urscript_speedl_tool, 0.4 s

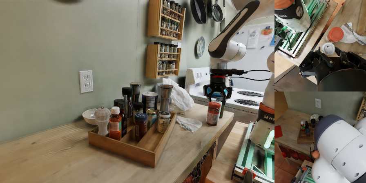R 444 228 716, -9 92 -37, -97 0 23, 66. Camera 327, 1 24 97, 100 -3 0

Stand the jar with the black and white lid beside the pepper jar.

speedl(in_tool([0.016, -0.001, -0.105, -0.01, -0.02, -0.01]), a=5)
rq_move(57)
